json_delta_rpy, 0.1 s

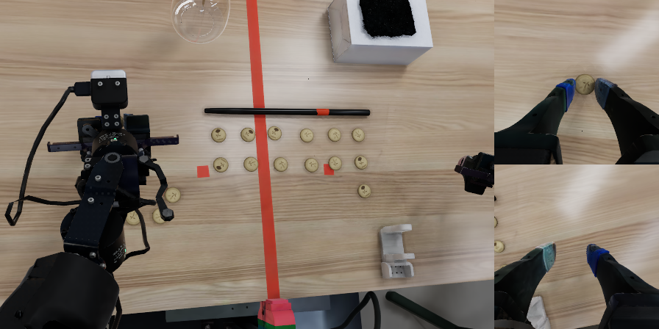R 275 -330 91, 48 -11 -87, -24 -97 0, 33. L 363 233 38, 61 3 -79, 6 -100 0, 23. Camera 151 201 701, 20 -24 -95, -6 -97 23

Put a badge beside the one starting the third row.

{"right": {"grip": 0.36}, "left": {"position": {"x": -4.4, "y": -13.7, "z": 1.1}, "rotation": {"roll": -0.2, "pitch": -0.3, "yaw": -2.2}, "grip": 0.14}}
